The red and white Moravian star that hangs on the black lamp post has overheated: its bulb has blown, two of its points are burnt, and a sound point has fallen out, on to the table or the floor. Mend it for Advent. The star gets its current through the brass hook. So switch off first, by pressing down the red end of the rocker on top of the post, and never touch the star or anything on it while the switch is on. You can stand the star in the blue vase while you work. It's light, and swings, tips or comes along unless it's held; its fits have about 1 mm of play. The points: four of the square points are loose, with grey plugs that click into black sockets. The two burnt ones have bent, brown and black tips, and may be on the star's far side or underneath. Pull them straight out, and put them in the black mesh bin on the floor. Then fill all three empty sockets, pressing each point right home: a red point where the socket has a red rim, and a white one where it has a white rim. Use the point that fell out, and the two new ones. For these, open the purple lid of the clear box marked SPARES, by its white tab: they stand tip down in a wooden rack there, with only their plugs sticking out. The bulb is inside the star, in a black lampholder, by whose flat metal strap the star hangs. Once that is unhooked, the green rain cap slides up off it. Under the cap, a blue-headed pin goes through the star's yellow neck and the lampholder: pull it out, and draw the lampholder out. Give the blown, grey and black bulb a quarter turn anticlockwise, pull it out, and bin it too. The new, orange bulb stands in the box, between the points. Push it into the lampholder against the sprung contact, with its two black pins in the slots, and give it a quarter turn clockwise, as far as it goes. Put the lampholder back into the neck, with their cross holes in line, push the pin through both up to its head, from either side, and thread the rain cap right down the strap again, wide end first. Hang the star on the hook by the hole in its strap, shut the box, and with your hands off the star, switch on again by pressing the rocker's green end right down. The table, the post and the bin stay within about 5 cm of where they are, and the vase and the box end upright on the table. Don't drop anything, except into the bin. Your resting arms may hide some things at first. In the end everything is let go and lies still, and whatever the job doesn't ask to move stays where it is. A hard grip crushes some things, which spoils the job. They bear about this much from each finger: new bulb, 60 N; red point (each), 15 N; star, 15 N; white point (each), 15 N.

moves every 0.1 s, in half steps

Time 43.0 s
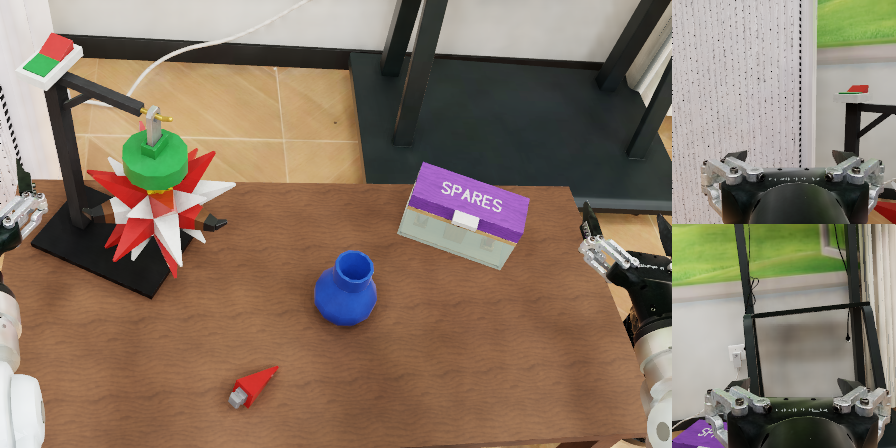C551 R615657394498504600599512501101e624654230 L422645379467504594594502533102e476656221

R482518498496498498460 L490472501498496500460
R464536494490496497460 L480444502496492498460
R453550492486496496460e540490503 L473416505498492498460
R466534494492498497460e554486506 L481436504500494500460e468496516
R461534493493494495460 L484436502500494500460e464494518
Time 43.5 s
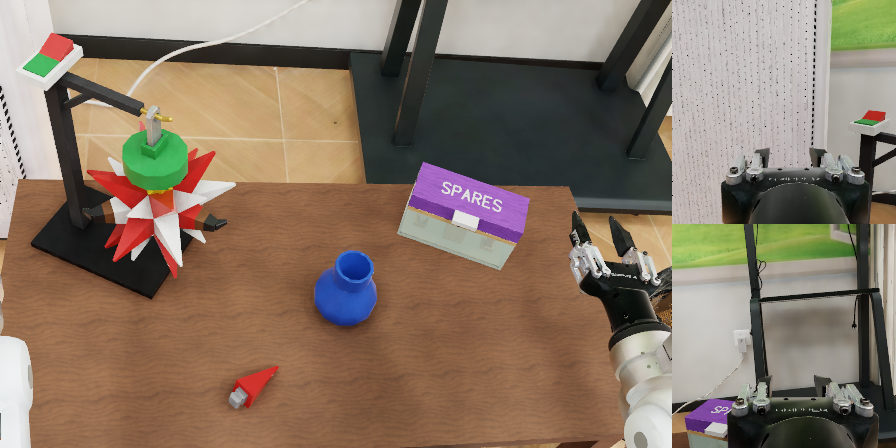C551 R607664393497510599600509503041e629653230 L417634379461509592592501539042e472656226

R457542493490494497460 L487438505496494498460
R453548492488496497467 L483416506498492498466
R468532494492498497480e529496513 L487436505500494500479
R464532496490496497495e536494518 L517446510500492500494e475500537
R454542495489494495500 L543454513495488495500e478502552
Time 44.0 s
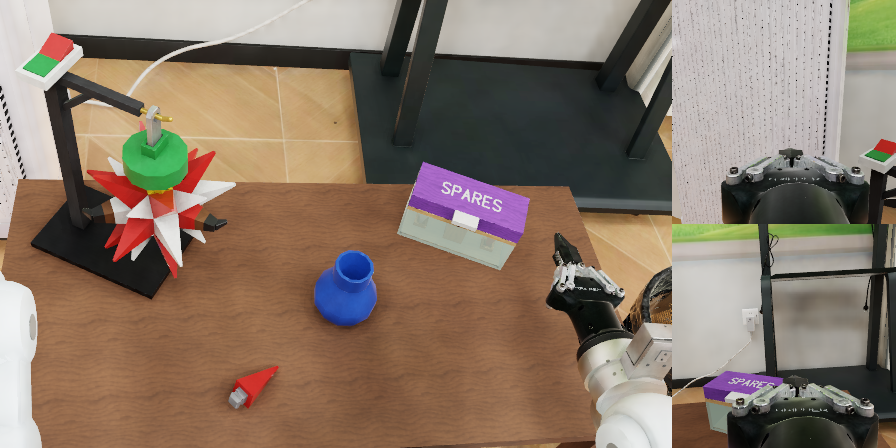C551 R598674391494519598600506505000e633652233 L415622380453514587588500547000e466656235

R447548492489494495500 L564444522494490497500
R451548492488496497500 L572460522498494498500
R452546494488496497500e508506521 L580486519498496502500e459484542
R452544494488496497500e513506526 L586504520496496498500e483494546
R464530496492496497500 L561500515
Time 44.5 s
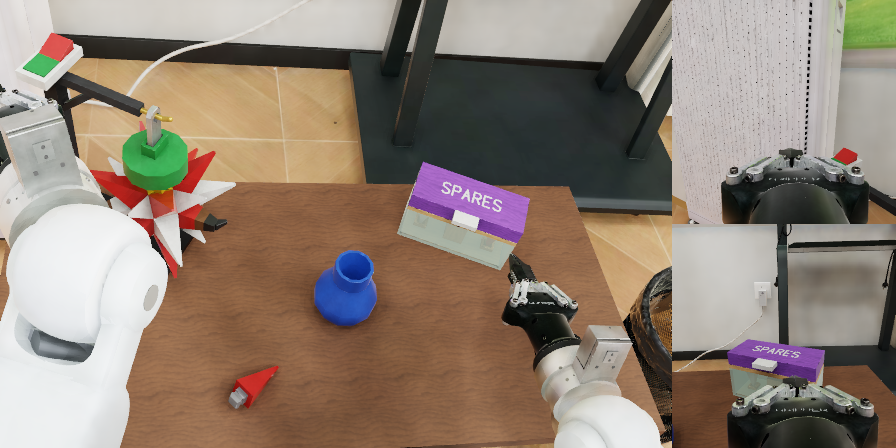C551 R587685389492529595600503508000e633654237 L431617384447518583584500554000e457654247

R464532496492496497500 L561500515498500500500
R462540494491496495500 L565508514496496498500e511506546
R455544493490496497500e499508524 L580508519498498496500e510504552
R466530496492498497500e507504523 L557504515
R482514500 L549506512498500500500
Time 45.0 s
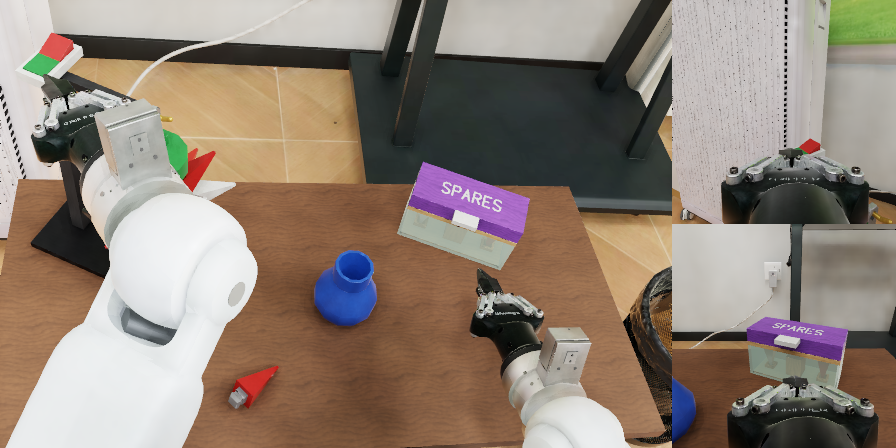C551 R579692387490536593599500510000e633656240 L445619386445520581583500556000e460655256

R496502502 L539506509498496500500e504498537
L541504511e496494536
L533502510498500500500
Re519496510 L527504507
Re521496512 L523502507
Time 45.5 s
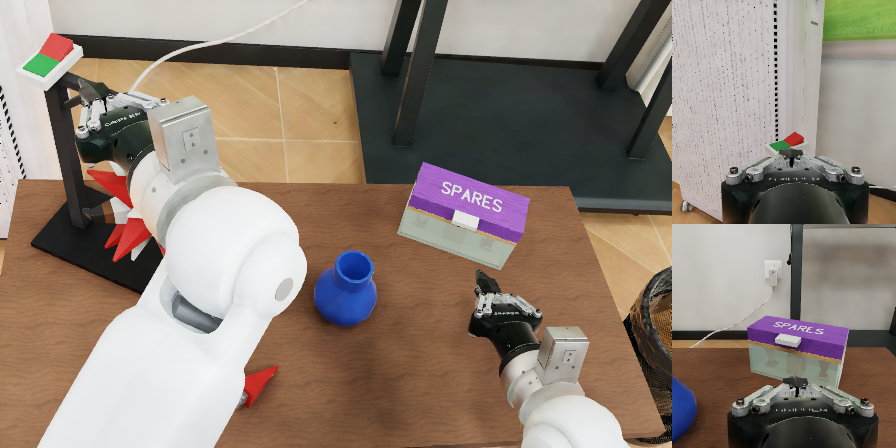C551 R579693387491536593599500510000e634655241 L452620388444522580582500558000e462656262

L518502504500498500500e496496518
L516502504e496494520
L518500504
L516502504498498500500
L512500503
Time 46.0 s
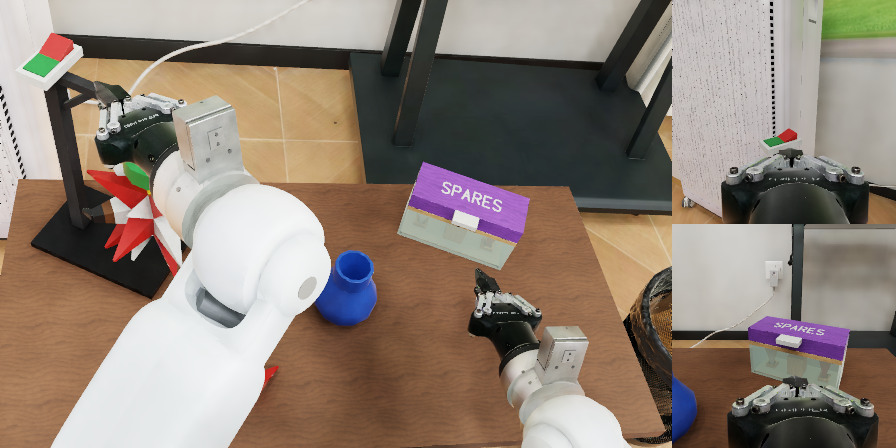C551 R579693387490536593599500510000e635655242 L456621388442523578581500559000e463656265

L508500503
Re511498505
Re509498505
hold
hold
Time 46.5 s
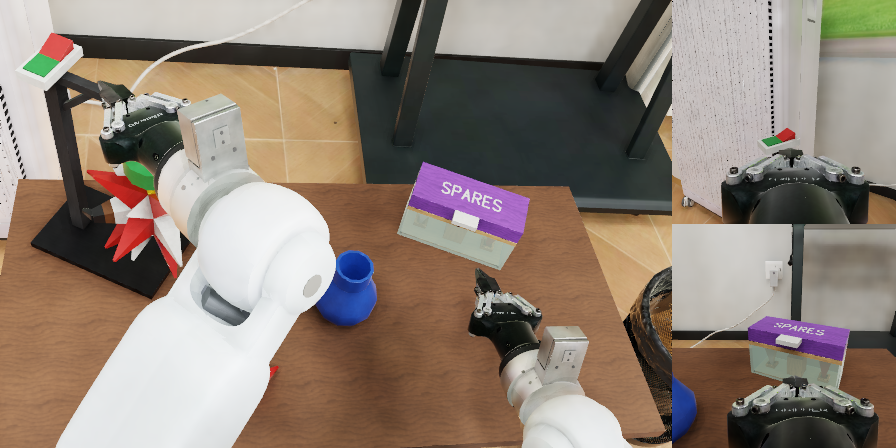C551 R579693387490536593599500510000e636655243 L456621388442523578581500559000e464656266

hold
L483498524
L464496548
L453494555
L456494549
L463498542e463476526
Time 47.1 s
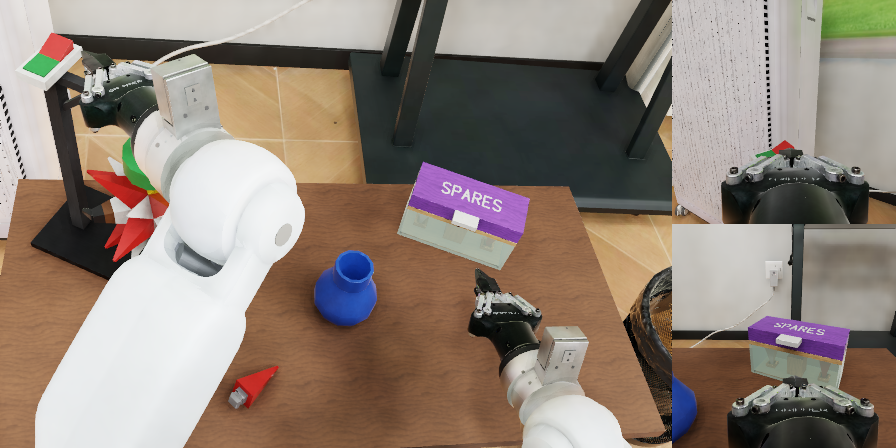C551 R579693387490536593599500510000e636655243 L449620399443523579581500559000e461653272

L468498534e459474521
L475496527
L485498522
L488500519
L491506511e471482505
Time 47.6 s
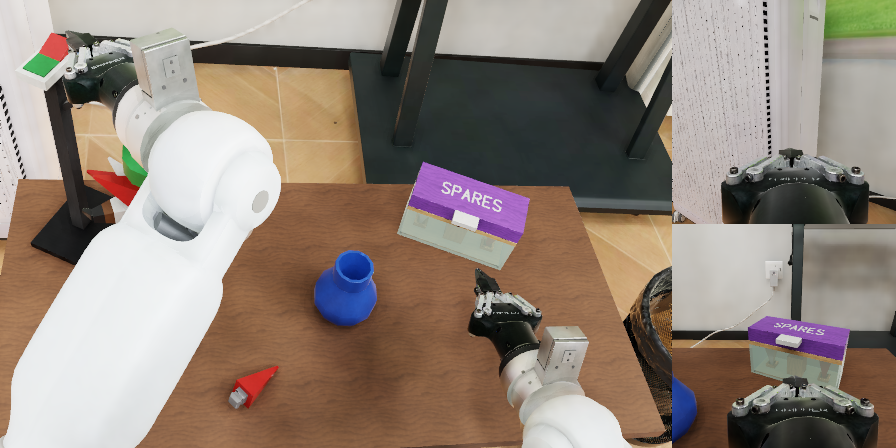C551 R579693387490536593599500510000e636655243 L445620405442523578581500559000e456649276

L491510507e468482500
L493512505
L497514506
L497514506
L498512502e482490496
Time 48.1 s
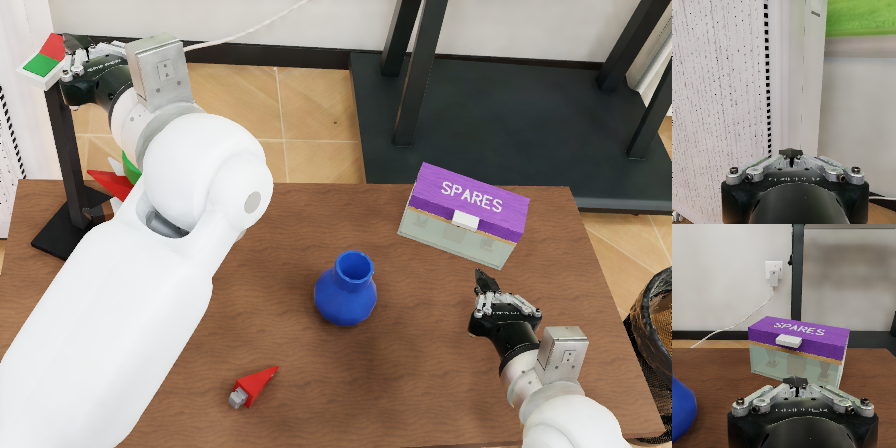C551 R579693387490536593599500510000e636655243 L443623406442523578580500559000e452647276

L500508500e482490498
hold
hold
hold
hold
L498506500
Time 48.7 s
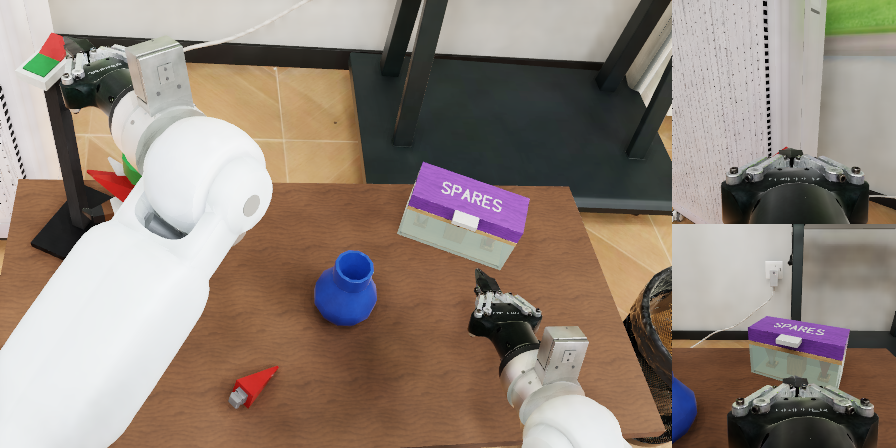C551 R579693387490536593599500510000e636655243 L443623406442523578580500559000e450646275

L500512500498500498500
L500514500
L500516500
L500518500496500498500e488494497
L500516498e486492498
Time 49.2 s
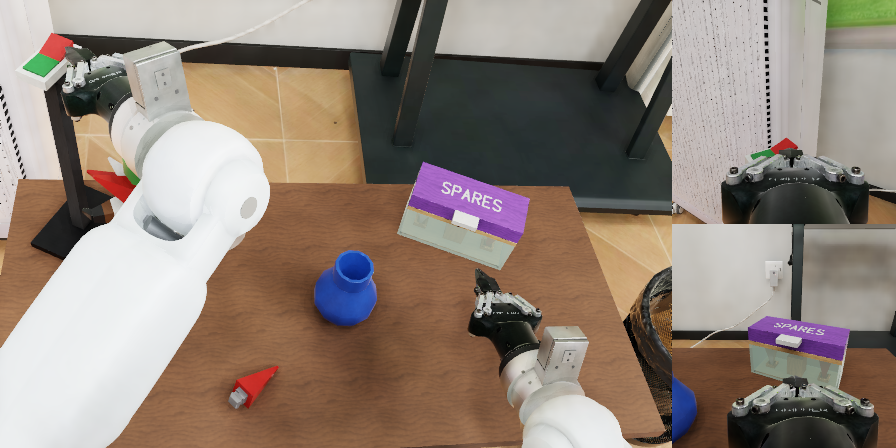C551 R579693387490536593599500510000e636655243 L443627406443525578580500559000e449645275

L500510500
L500516500498502500500
L500518500
L500522498496500498500
L498524498
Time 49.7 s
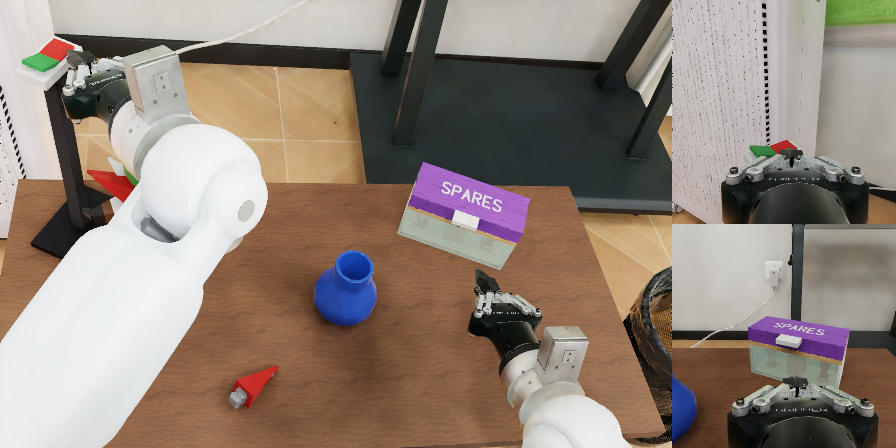C551 R579693387490536593599500510000e636655243 L444628407443525578581500559000e448645275

L498524498494500497500
L500500500500500500500
hold
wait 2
L508472487
L517442476
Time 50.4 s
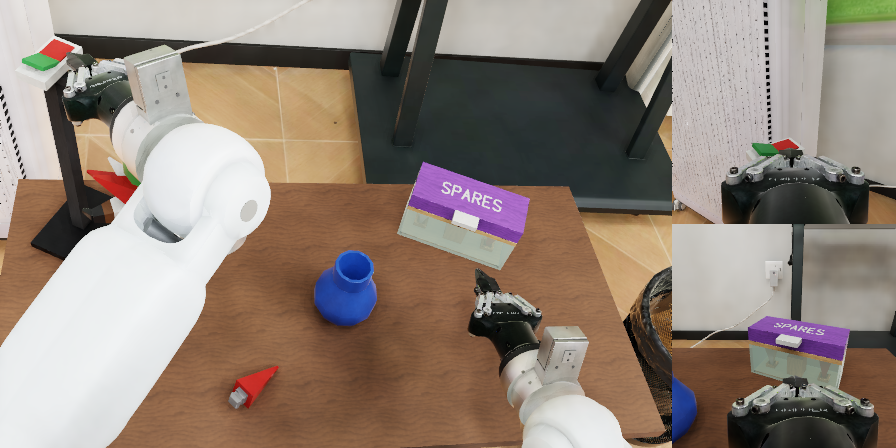C551 R579693387490536593599500510000e636655243 L444626405443527578581500559000e449645275

L535448462
L542474453
L544500453
L530500471
L525500477500502500536
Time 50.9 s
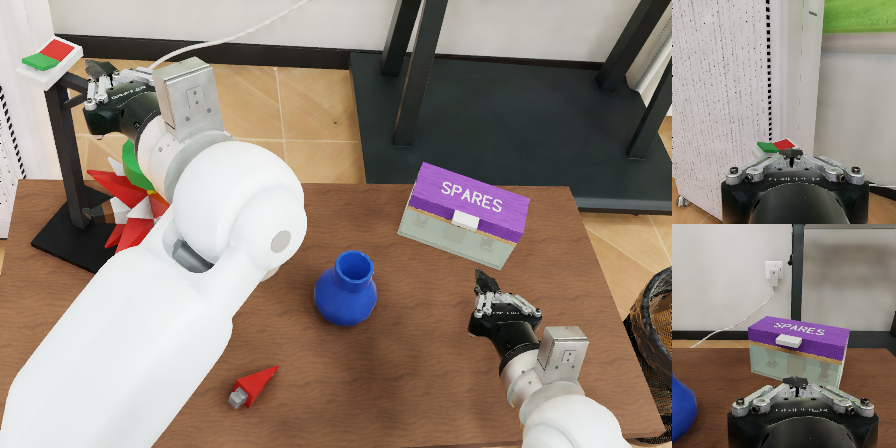C551 R579693387490536593599500510000e636655243 L451621396443526578581499559000e451647273

L521500474500502500536
L525502475498502500529
L519500478500502500510
L518500484
L514502485
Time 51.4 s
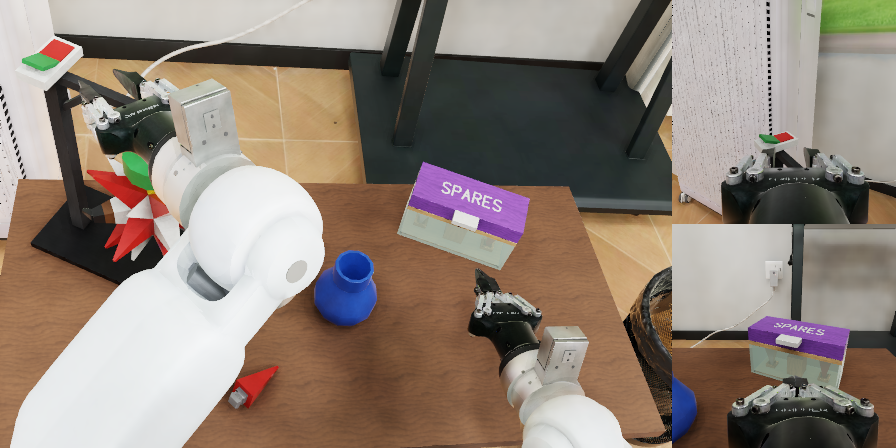C551 R579693387490536593599500510000e636655243 L456621390443526578581499559035e453649271

L512500487
L514500487
L514500487e521514494
L511500491e523514495
L507502495
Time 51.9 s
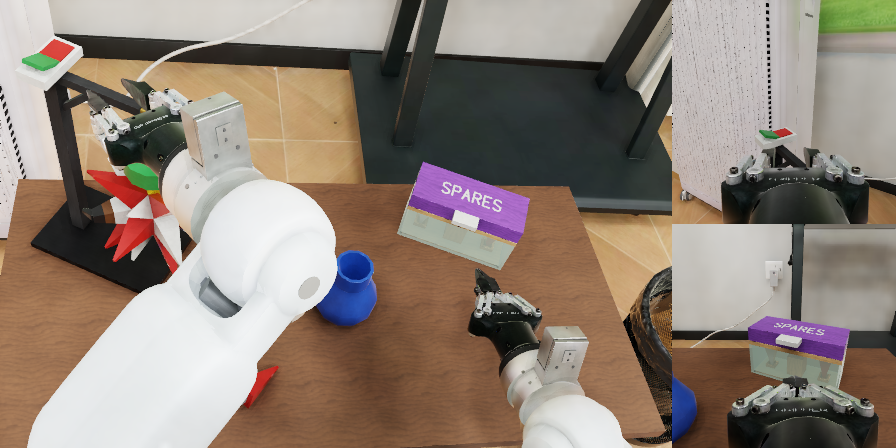C551 R579693387490536593599500510000e636655243 L458621388443526578581500559035e454650268

hold
hold
hold
R489506527 L477492489500510500500
R478512554500498500500 L454488481500520500500
R472514567 L435480470502520502500
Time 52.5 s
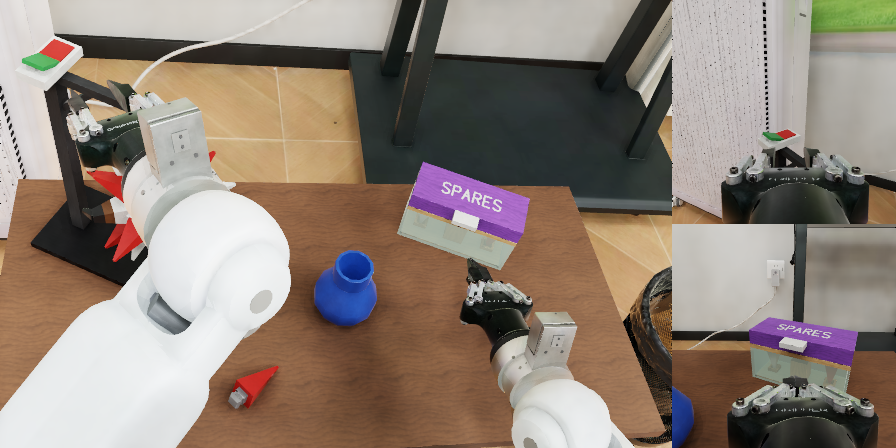C551 R577694392490536593599500511000e634657247 L455621387450526583586499552035e448648262

R482510568 L452494466502524502500
R490508567 L466506464500530502500e378376375
R498494550e504504549 L478520463498534502500e384348370
R504482531e514498534 L482520466500534504500
R502470514 L490534465500534502500
